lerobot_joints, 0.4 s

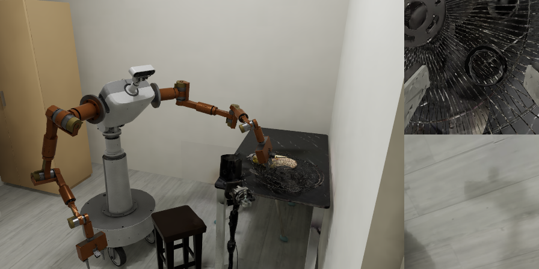R joints 116 -89 -68 -78 11 52 -8, 392 -428 -340, 12 0 -99, 1 -100 0, 84. L joints -39 60 -6 -54 -61 89 -57, 988 394 147, 23 28 -93, 29 -93 -21, 57. Base. Camera 1728 -1076 920, -61 72 -34, 76 65 0
{"right_j1.pos": 115.9, "right_j2.pos": -89.0, "right_j3.pos": -68.4, "right_j4.pos": -78.5, "right_j5.pos": 10.7, "right_j6.pos": 52.3, "right_j7.pos": -8.5, "right_grip.pos": 100, "left_j1.pos": -38.9, "left_j2.pos": 59.8, "left_j3.pos": -6.5, "left_j4.pos": -54.2, "left_j5.pos": -61.1, "left_j6.pos": 88.9, "left_j7.pos": -57.2, "left_grip.pos": 68, "forward.pos": 0.0, "left.pos": 0.0, "turn_left.pos": 0.0}

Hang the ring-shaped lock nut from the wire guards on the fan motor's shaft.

{"right_j1.pos": 115.9, "right_j2.pos": -89.0, "right_j3.pos": -68.4, "right_j4.pos": -78.5, "right_j5.pos": 10.7, "right_j6.pos": 52.3, "right_j7.pos": -8.5, "right_grip.pos": 100, "left_j1.pos": -37.2, "left_j2.pos": 57.4, "left_j3.pos": -16.4, "left_j4.pos": -48.1, "left_j5.pos": -71.1, "left_j6.pos": 87.1, "left_j7.pos": -65.6, "left_grip.pos": 67, "forward.pos": 0.0, "left.pos": 0.0, "turn_left.pos": 0.0}
